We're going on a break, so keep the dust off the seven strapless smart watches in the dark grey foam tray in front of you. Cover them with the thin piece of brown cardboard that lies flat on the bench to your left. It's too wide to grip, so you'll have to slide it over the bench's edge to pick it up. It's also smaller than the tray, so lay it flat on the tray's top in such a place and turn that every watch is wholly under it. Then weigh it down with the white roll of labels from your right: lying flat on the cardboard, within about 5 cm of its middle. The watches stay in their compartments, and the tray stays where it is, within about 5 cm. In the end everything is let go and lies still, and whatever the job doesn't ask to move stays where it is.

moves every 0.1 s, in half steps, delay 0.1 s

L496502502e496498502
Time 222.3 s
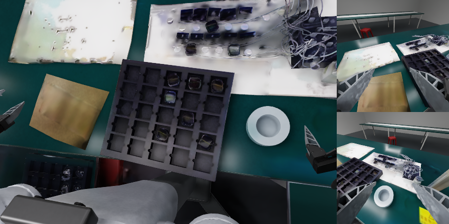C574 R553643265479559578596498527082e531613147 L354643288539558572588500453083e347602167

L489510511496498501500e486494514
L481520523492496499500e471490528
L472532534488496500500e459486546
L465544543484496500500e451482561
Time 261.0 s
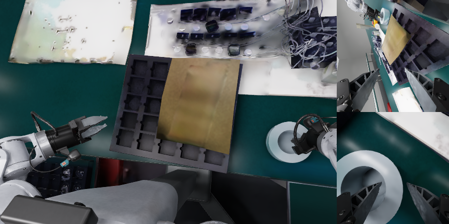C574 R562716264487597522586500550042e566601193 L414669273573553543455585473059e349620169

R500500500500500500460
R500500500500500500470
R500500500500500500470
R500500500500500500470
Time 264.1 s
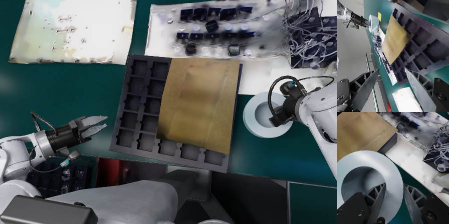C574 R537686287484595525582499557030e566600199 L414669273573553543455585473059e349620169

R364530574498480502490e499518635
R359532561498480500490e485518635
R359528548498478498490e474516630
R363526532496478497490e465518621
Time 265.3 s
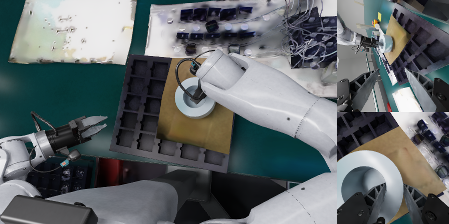C574 R487696302481597518567500574030e556607244 L414669273573553543455585473059e349620169

hold
R500506500
R500508500
R500508500
R500506500e494476515
R500506500e492470517
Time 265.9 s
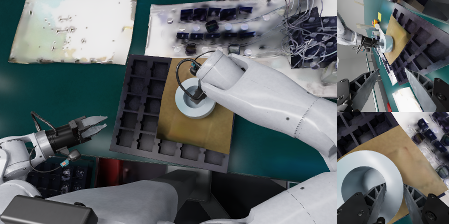C574 R486698301480596517567501574030e556606244 L414669273573553543455585473059e349620169

R503502506
R501502506
R500506502
R500506502e492482513
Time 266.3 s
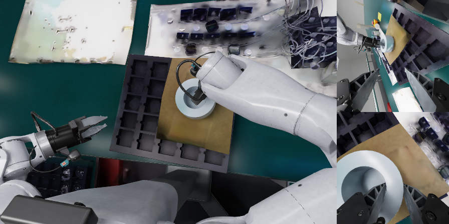C574 R487699302480596517567500574030e555602247 L414669273573553543455585473059e349620169

R500508500e490478515
R502504504
R501502504
R500504502
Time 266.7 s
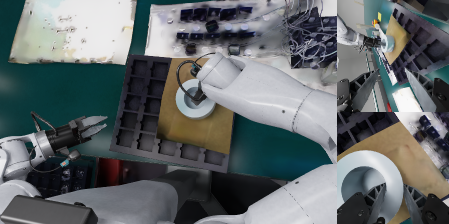C574 R487700302481597517567500574030e554600248 L414669273573553543455585473059e349620169

R500504502e491486511
R500504500e492482513
R500500500
hold
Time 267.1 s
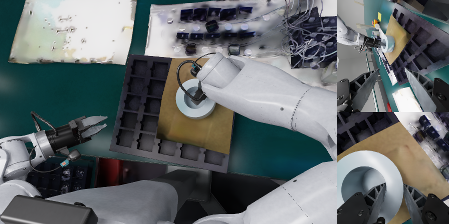C574 R487700302481596518567500574030e553599249 L414669273573553543455585473059e349620169

hold
hold
R500500500500500500524
R500500500500500500524
R500500500500500500520
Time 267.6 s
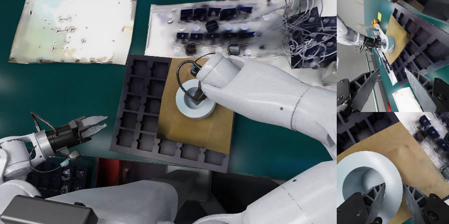C574 R487700302481597518567500574049e553598249 L414669273573553543455585473059e349620169

hold
hold
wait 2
R503480496
R507462493
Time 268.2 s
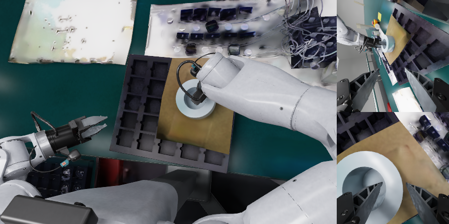C574 R487699301481597517567500574053e554597248 L414669273573553543455585473059e349620169

R515438490
R519422490
R536418483509506507500e539460424
R552420479514512512500e548472391
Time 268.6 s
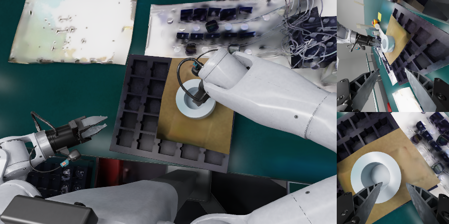C574 R490686298479596519567500574053e559594237 L414669273573553543455585473059e349620169

R567424471516516514500
R569424471516516516500
R568428467516518516500
R567428469516518516500
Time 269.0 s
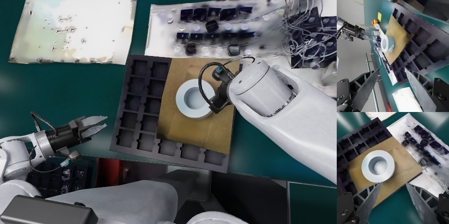C574 R504672291473591530573499568053e566596213 L414669273573553543455585473059e349620169

R538456483512512513500
R516482498507508507500
R502496500
hold
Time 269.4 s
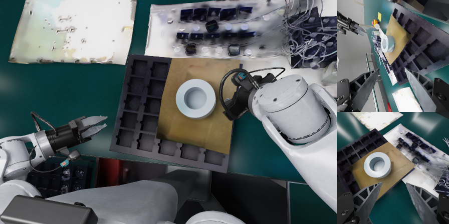C574 R509667289470588536577501564053e566604198 L414669273573553543455585473059e349620169

hold
hold
hold
hold
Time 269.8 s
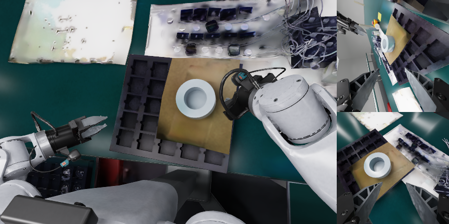C574 R509667289470588536577500564053e566604197 L414669273573553543455585473059e349620169

hold
hold
hold
hold
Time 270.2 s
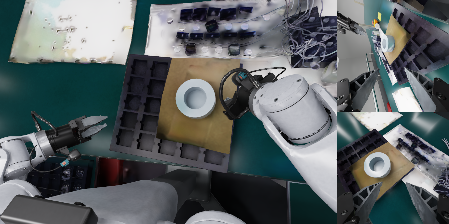C574 R509666289470588536577500564053e566604197 L414669273573553543455585473059e349620169

hold
hold
hold
hold
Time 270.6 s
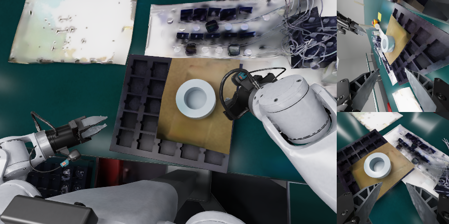C574 R509666289470588536577500564053e566604197 L414669273573553543455585473059e349620169

done
